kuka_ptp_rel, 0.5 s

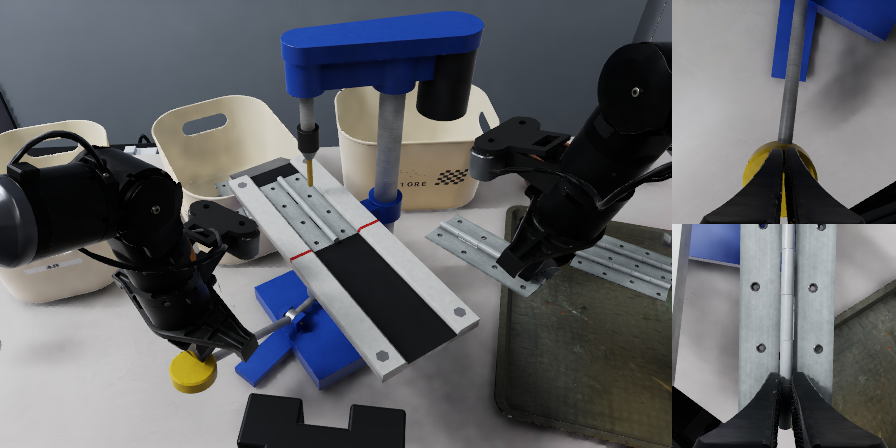R joints 20 75 -60 9 68 -27, 243 -207 200, 17 16 -97, 60 -80 -3, 7. L joints -47 89 -59 0 59 -2, 227 122 121, 10 -8 -99, -60 -80 0, 0. Camera -116 6 597, 73 -5 -68, -7 -100 0

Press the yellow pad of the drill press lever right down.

R: PTP_REL {A1 26.17, A2 3.77, A3 -1.25, A4 -18.05, A5 2.49, A6 35.95}
R: GRIP(0.0)
L: PTP_REL {A1 0.07, A2 -0.05, A3 -0.05, A4 -0.08, A5 -0.14, A6 0.10}
